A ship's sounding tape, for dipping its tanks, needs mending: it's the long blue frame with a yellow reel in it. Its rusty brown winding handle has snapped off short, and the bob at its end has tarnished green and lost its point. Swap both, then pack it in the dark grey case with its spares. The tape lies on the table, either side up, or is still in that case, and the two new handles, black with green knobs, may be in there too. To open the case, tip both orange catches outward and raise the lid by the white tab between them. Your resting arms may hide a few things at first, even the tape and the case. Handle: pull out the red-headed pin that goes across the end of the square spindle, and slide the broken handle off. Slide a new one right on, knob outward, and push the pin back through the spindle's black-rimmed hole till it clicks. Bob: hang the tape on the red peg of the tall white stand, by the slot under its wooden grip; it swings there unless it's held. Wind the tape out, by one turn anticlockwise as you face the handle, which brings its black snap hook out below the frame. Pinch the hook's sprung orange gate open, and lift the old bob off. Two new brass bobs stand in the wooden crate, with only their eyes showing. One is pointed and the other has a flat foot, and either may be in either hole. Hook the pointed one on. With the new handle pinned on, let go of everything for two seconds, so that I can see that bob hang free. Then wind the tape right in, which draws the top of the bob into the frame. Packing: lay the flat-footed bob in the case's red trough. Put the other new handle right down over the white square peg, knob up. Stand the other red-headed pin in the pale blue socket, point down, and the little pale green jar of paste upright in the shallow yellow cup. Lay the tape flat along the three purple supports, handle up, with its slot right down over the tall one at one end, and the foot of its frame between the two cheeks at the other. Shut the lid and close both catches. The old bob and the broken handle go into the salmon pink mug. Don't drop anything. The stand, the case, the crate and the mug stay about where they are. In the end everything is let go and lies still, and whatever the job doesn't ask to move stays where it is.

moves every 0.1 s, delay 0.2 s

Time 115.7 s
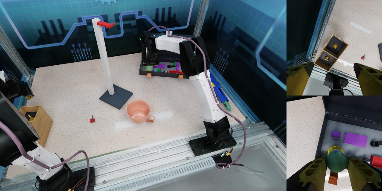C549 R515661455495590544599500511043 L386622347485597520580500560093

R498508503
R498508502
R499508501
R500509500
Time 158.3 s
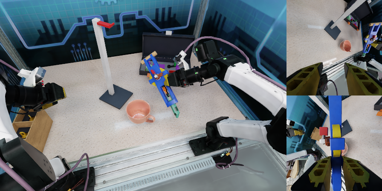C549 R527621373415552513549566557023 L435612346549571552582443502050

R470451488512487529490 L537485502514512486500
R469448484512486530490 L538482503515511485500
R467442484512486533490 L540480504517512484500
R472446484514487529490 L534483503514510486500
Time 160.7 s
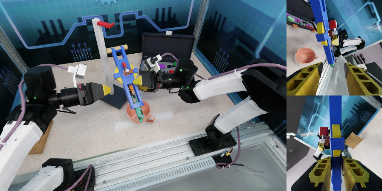C549 R495606360403487480479584550023 L477601345591516538536425445050

R507464496512504517490 L502494498506502499500
R508466496511504516490 L502494498505502499500
R508469496511503514490 L502496498504502499500
R508473495509502512490 L501497498
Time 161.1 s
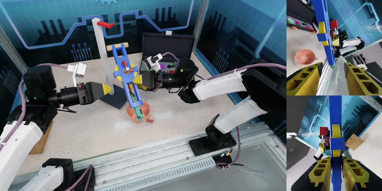C549 R495604359403484481476582552023 L478600346591515539536426443050

R507477495508501510490 L501498498
R506480495507500509490 L501499498
R505486496506500506490
R503491497504500504490
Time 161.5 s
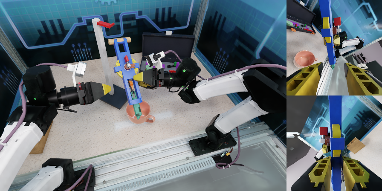C549 R496600359404478482472578556023 L478599345592513538535428440050

R502496498
R500499500
hold
R499503501
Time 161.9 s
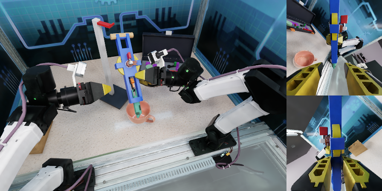C549 R497596358405474481468574560023 L478599345592513537534428440050

R499503501
R499503501
R499503501
R499503501
R499503501
R499503501
R499503501
R499503501 L509501503499499500492
R499502501 L517502506499499500492
R499503501 L523502512
R499503501 L521503520501494501500
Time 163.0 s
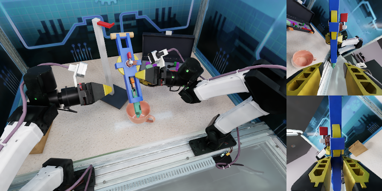C549 R497596358405474481468573560023 L480599344593512534532427440044

R499503501 L512503522501492501500
R499502501 L509504523501491500500
R499502500 L508502522502491500500
R499502500 L508501518502493500500
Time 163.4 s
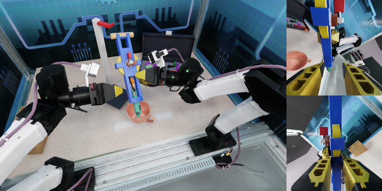C549 R497596358405474481468573560023 L488599344594513531530427439042

R499502501 L508500518502493500500
R499502500 L506500518502493500500
L506500516502494500500
L505499516503494500500
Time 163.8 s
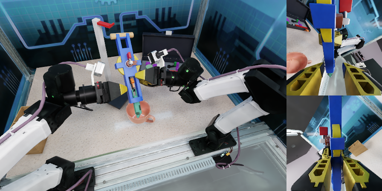C549 R497596358405474481468574560023 L491600346594513532531426440042

L506499516503494500500
L509498515503495499500
R499500497 L508496513504496499500
R499500496 L507496512504497499500
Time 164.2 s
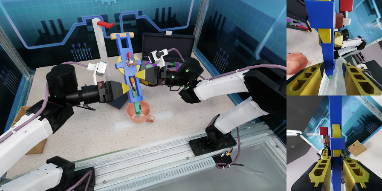C549 R497597359405475482469574560023 L492600348593514535533426441042

R498500494 L506496510504498499500
R498500493 L506496509504499499500
R498500493 L505495509505499499500
R498500493 L504494509505498499500
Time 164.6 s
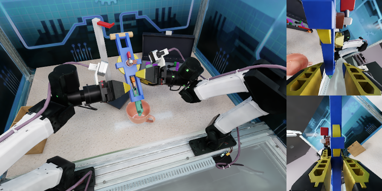C549 R498597360405475483470574560022 L493601349592515537535426443042

R498500493 L503493509505498499500
R498500493 L503493509505498499500
R498500493 L503493509505498499500
R498500493 L503493509505498499500
R498500493 L503493509505498499500
R498500493 L503493509505498499500
R498500493 L503493509505498499500
R498500493 L503493509505498499500
R498500493 L503494509505498499460
R498500493 L503493509505498499460
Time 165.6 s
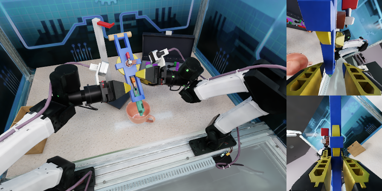C549 R498597360405475484470574561022 L494601349592515536535426443042

R497502494498497499490 L505489505506501498480
R498500492499497499490 L504493507505500499500
R498500492499497499490 L504493507505499499500
R498500492499497499490 L504493507505499498500
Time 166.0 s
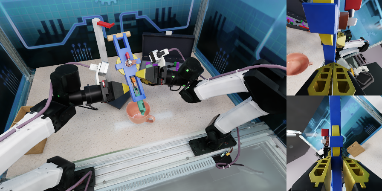C549 R498597361405474484470573561022 L493602349592515537536425444000

R497500492499496499490 L504493507505499498500
R497500492499497499490 L504493507505499499500
R498500492499497499490 L504493507505499499500
R498500492499496499490 L504494508505499499500
R497500492499497499490 L504493507505499499500
R497500492499497499490 L504493507505499499500
R498500492499496499490 L504493507505499499500
R498500492499496499490 L504493507505499499500
R497500492499496499490 L504493507505499499500
R497500492499497499490 L504493507505499499500
R498500492499497499490 L504493507505499499500
R498500492499496499490 L504494507505499499500
R498500492499497499490 L504493507505499499500
R497500492499497499490 L501493507505499499500
R498500492499497499490 L497493506505499499500
R498500492499496499490 L495492504505499499500
R498500492499497499490 L492492503505500499500
R498500493498497499490 L493492503505499499500
R499500495 L492492503505499499500
R500498498 L491493503506498500500
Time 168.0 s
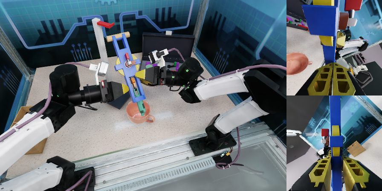C549 R497597360405475483470574561022 L493602349592515536534425443000

R501498499 L491493503505498500500
R502496501 L490494502505498500500
R503494503 L490496501504499500500
R503493503501501503490 L491497501504499501500
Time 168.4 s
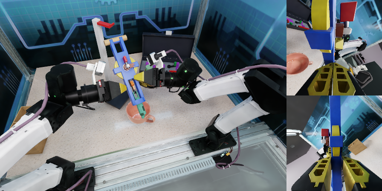C549 R496598358405477481470575559022 L491600349592514536534425442000

R503493503501501503490 L494500501503499501500
R502493502502501503490 L496501501
R502494501502501503490 L496502502
R502494501503501503490 L496502503
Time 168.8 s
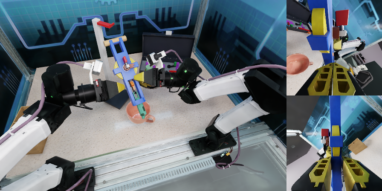C549 R496598358405477480470576557022 L490599348592512537533426441000

R502494501502501503490 L496502503
R501495501 L497502503
R501497502 L498502502
R500499502 L499502501
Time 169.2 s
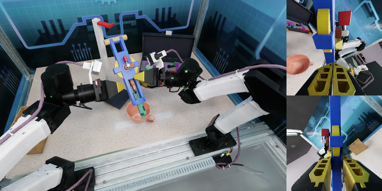C549 R497597357405475480468575558022 L489599348592512537534427440000

R500500502
hold
hold
hold
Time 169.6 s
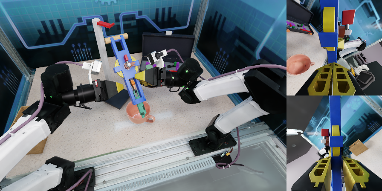C549 R497597357405474480468574559022 L489599349592513538535428440000

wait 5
L501501499501498498540
L503503498502497495540
L504502499503495493540
L504496501505494491517
L504490504507492490509
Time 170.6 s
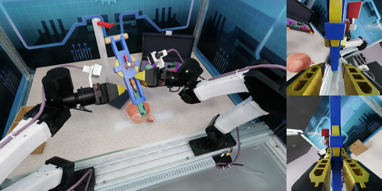C549 R497597357405474480468574559022 L489603348592513538534427441043

L503488505508491489500
L502486505507492491500
L500484506506494492500
L499482506505495494500
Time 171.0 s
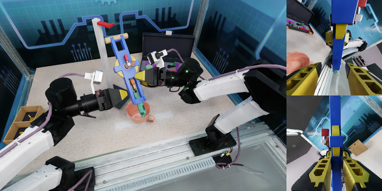C549 R497596358405474480468574559022 L490606347591507541532426441055

L500485505504496495500
L500488504503496496500
L500489504503497497500
L500492503502498498500
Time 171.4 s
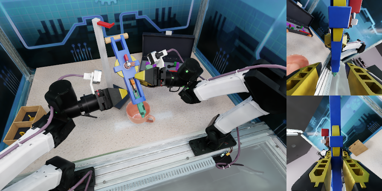C549 R497596358405474481468574559022 L490604347590502543531426440055

L500494502
L501496501
L501498500
hold
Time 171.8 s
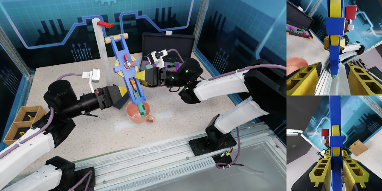C549 R497596358405474481468574559022 L490603348589500545531427439055

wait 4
L502498501
L505498503
L507498504
L507497506
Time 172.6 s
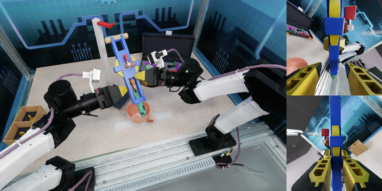C549 R497596358405474481468574559022 L490602348589500545531427439055

L506494506
L506492506503499500500
L507491506503499500500
L507492507503499500500
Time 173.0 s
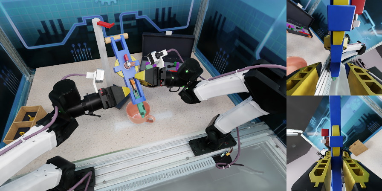C549 R497596358405474481468574559022 L493604349589501545531426441055

L504493506503498500500
L502494505503498500500
L501493503504499500500
L500493503504499500500
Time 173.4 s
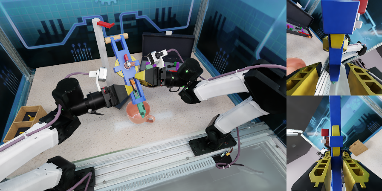C549 R497596358405474481468574559022 L494604350589502545531426441055

L500494503503500500500
L501494503
L500495502
L500497501
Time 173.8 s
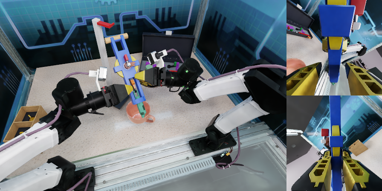C549 R497597358405474481468574559022 L495603350589501545531426440055

hold
hold
hold
hold
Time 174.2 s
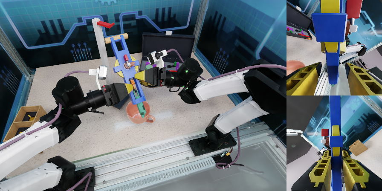C549 R497597358405475481468574559022 L495602351589500545531427439055

L500500499500500500460
L500500499500500500460
L500500500500500500464
L500499499500500500478
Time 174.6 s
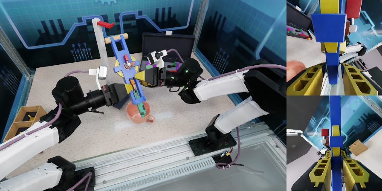C549 R497597358405474481468574559022 L495602351589500546532427439029

L500499499500500500479
L500499499500500500479
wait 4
R500500500500500500525
R500500500500500500525
R500501500500500500521
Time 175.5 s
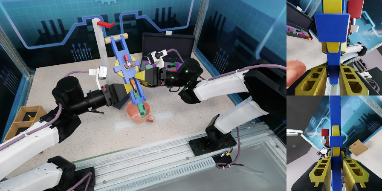C549 R497596358405474481468574559024 L495602351589501546532427439022

R499505498 L500490499505500497490
R500505498 L500489500505500497490
R500505498 L500489500504500497490
R500505498 L500489499504500497490
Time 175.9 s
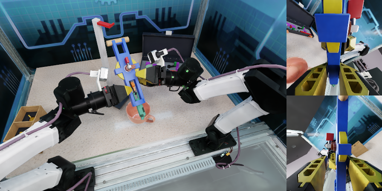C549 R497595358405473482467573560046 L495605351589504546534426442022

R500505498 L500490500504500497490
R500505498 L500490500504500497490
R499505498 L500491500504500497490
R500505498 L500494500502500498490
R500505498 L500497500
R500505498
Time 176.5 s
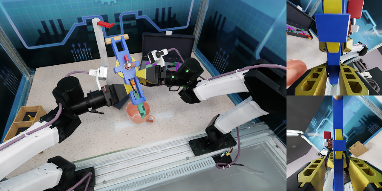C549 R497595358406473482467573560046 L495602351589501546532427439022

R500504498
R499504499 L500502500
R499504499
R499504500
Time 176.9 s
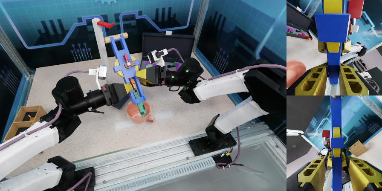C549 R497595358406473481467573560046 L495602351589500546531427439022

R499504500
R499504500
R499504500 L500502500
R499503500
R500503500
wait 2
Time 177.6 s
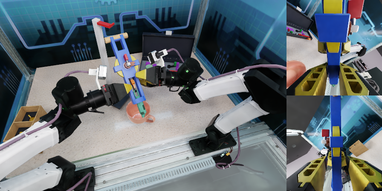C549 R497596358406473481467574559046 L495602351589500546531427439022

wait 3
R504502502
R508503503
R512503504
R515500503
